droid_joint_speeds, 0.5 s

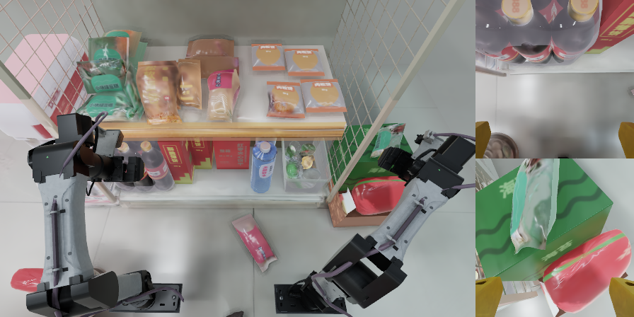R joints -47 85 88 -53 -20 -9, 309 -492 409, 67 -20 -71, -44 -88 -17, 77. L joints 12 78 98 -85 7 11, 275 291 430, 45 -1 -90, 0 -100 2, 94. Camera -97 -38 1048, 55 1 -83, 1 -100 -1

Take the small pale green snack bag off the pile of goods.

[0.22, 0.22, 0.24, -0.01, 0.21, 0.23, 0.17, 0.00, 0.00, 0.00, 0.00, 0.00, 0.00, 0.00]
